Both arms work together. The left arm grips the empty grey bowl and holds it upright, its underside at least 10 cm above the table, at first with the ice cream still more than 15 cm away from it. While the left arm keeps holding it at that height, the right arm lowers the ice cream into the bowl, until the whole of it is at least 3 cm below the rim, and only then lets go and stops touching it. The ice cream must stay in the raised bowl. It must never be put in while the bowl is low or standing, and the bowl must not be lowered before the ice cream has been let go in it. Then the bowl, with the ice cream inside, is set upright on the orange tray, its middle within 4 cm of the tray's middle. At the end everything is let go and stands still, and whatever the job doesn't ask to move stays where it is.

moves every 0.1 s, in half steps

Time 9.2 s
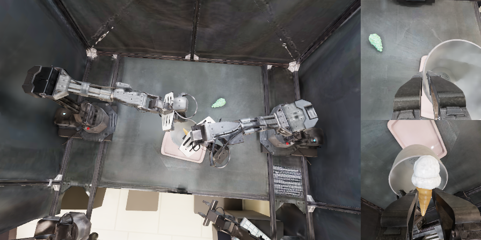C573 R508693293487598514432502426015 L508708316572569492496492400005

R465488519498490500490 L498500496
R488484503498494502490 L500500496
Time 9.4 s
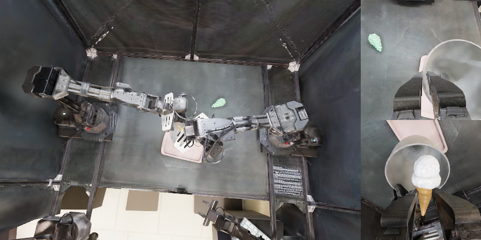C573 R505694295488598514434502425015 L508708316572569491496492400005

R502480494
R503478492
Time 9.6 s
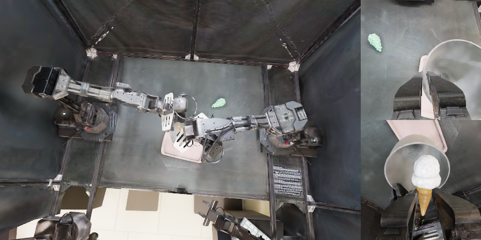C573 R505694295488598514434502425015 L508708316572569491496492400005

R503480492
R505480492
